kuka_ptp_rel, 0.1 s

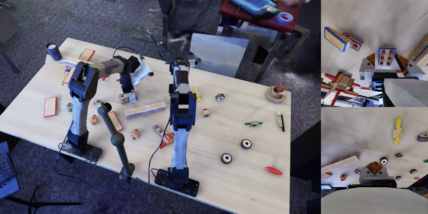R joints 17 121 108 -79 4 1, 381 -145 90, -2 -9 -100, 27 -96 8, 0. L joints -13 119 89 -59 -1 34, 381 159 22, 2 2 -100, -74 -67 -3, 88. Camera -246 -248 1037, 51 17 -85, 32 -95 0

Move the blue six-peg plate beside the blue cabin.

L: PTP_REL {A1 0.03, A2 -0.05, A3 -0.08, A4 0.05, A5 -0.03, A6 0.03}
L: GRIP(89.4)
